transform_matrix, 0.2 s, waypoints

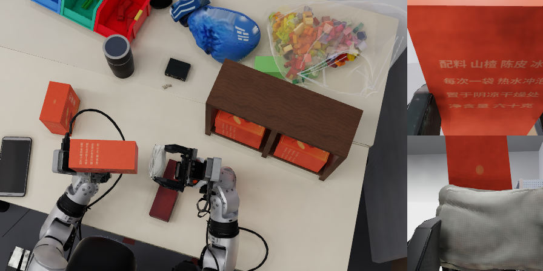R 274 -13 320, -16 75 64, 98 16 6, 55. L 246 81 334, -1 -42 91, -95 -27 -14, 49. Camera 42 -174 1392, 28 8 -96, 30 -95 0
right matrix: 0.063 0.985 -0.162 0.274 -0.637 0.164 0.753 -0.013 0.768 0.056 0.638 0.320; gripper: 0.055
left matrix: -0.305 -0.952 -0.015 0.246 0.865 -0.271 -0.423 0.081 0.399 -0.142 0.906 0.334; gripper: 0.049

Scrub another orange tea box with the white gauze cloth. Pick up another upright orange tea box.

right matrix: 0.039 0.994 -0.104 0.279 -0.498 0.110 0.860 -0.022 0.866 0.018 0.499 0.306; gripper: 0.016
left matrix: -0.325 -0.946 0.003 0.248 0.827 -0.285 -0.485 0.098 0.459 -0.155 0.875 0.332; gripper: 0.006
